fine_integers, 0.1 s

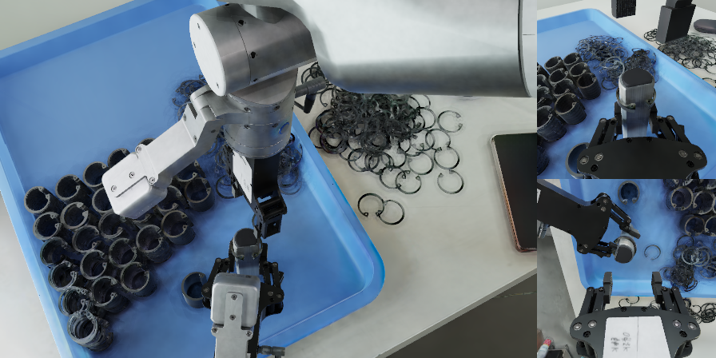R 405 -5 172, -5 7 -100, 98 18 -4, 45. L 389 7 67, 91 -35 -24, -36 -93 0, 28. Camera 134 57 801, 42 -12 -90, -28 -96 0
40542,-484,17157,-19592,-23479,-263,4477,38936,720,6697,22779,-4200,17750,2821

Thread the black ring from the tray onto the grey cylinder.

41399,-752,17550,-15934,-26211,-83,4529,38953,728,6699,22790,-4190,17758,0
